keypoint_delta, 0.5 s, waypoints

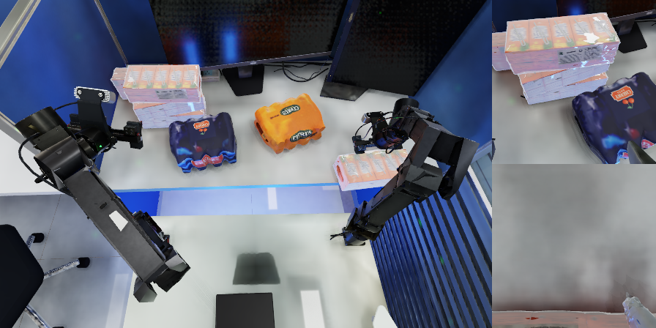R 434 776 482, -5 96 26, 99 1 13, 88. L -294 510 386, 13 51 85, 99 -1 -15, 88. Camera 828, 1 88 47, 100 -1 0

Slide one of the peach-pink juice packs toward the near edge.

R501504479497503484495504494 L500500500
